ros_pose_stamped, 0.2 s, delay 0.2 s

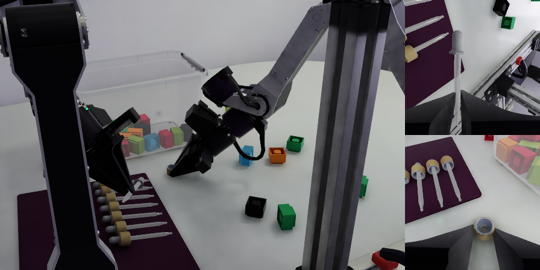R 408 9 12, 38 64 -67, 86 -52 0, 21. L 226 173 121, -53 -41 -75, -32 -72 62, 5. Camera -355 355 518, 79 -42 -46, -47 -88 0
right_pose: {position: {x: 0.4080, y: 0.0087, z: 0.0119}, orientation: {x: -0.795, y: -0.448, z: -0.355, w: 0.203}}
right_gripper: {position: 0.0206}
left_pose: {position: {x: 0.2257, y: 0.1733, z: 0.1214}, orientation: {x: 0.901, y: -0.248, z: -0.216, w: 0.284}}
left_gripper: {position: 0.0049}

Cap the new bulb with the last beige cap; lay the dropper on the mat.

right_pose: {position: {x: 0.4105, y: 0.0095, z: 0.0339}, orientation: {x: -0.793, y: -0.448, z: -0.359, w: 0.205}}
right_gripper: {position: 0.0000}
left_pose: {position: {x: 0.2257, y: 0.1734, z: 0.1216}, orientation: {x: 0.901, y: -0.248, z: -0.215, w: 0.284}}
left_gripper: {position: 0.0000}
